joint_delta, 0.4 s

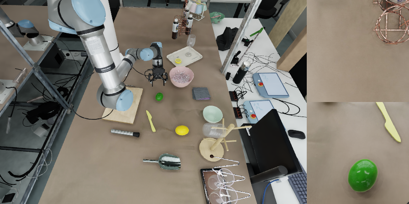R joints 30 -63 106 -116 94 145, 413 -304 84, 6 -44 -90, -99 -14 0, 88. L joints -86 -86 -99 -85 -134 -9, 449 804 212, -7 3 -100, 12 -99 -4, 88. Camera 442 -1123 1026, -5 58 -82, 100 7 -1

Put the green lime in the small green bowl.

R506506491504503496500
